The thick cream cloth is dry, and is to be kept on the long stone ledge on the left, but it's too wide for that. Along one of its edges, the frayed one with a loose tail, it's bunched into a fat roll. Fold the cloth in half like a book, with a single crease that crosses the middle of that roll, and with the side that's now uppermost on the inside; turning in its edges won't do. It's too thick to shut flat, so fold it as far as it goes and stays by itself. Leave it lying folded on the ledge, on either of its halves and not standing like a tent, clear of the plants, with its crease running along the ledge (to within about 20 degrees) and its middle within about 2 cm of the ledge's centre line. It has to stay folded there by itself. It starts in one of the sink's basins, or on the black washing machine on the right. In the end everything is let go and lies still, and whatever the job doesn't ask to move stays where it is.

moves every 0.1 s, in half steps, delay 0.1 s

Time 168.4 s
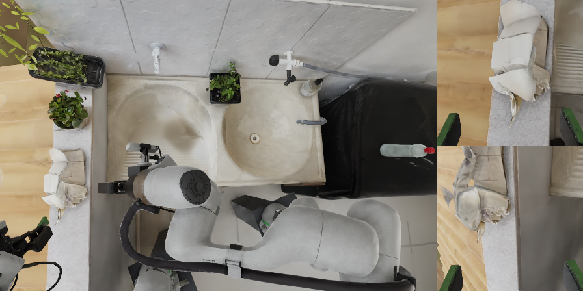C578 R453690245439579498579561502090e604626210 L399686223488585552599503517091e516636140

hold
hold
hold
hold
hold
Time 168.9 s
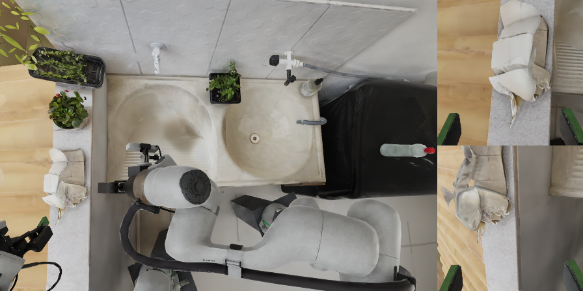C578 R453690245439579498579561502090e604626210 L399686223488585552599503517091e516636140

done
